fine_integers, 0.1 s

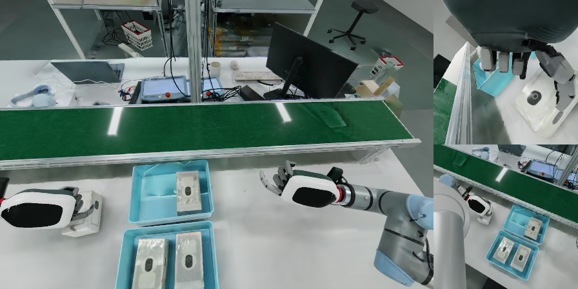R 439 -209 225, 62 53 -58, -6 77 64, 93, tips 39 55 200, 46 165 207, 32 113 125, 3 132 143, -23 143 118. L 327 506 114, 27 6 -96, 26 -97 1, 94, tips -28 61 201, -37 170 209, -19 114 125, -3 124 104, 17 127 84. Camera 152 28 825, 55 -3 -83, 3 -100 6
43872,-20879,22457,2289,23253,8639,9345,3853,5483,19990,4555,16493,20677,3232,11326,12454,264,13165,14254,-2256,14309,11845,32696,50617,11410,-30598,-4043,-4296,9394,-2801,6087,20083,-3703,17038,20933,-1869,11440,12462,-267,12375,10428,1650,12715,8386

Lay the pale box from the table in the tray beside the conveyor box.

43871,-20892,22448,2287,23253,8637,9573,3837,5523,19990,4507,16419,20662,3233,11326,12454,263,13167,14259,-2256,14309,11845,32630,50631,7814,-30607,-4074,-4342,9640,-2785,6092,20081,-3668,16981,20926,-1870,11440,12461,-269,12376,10425,1643,12720,8379
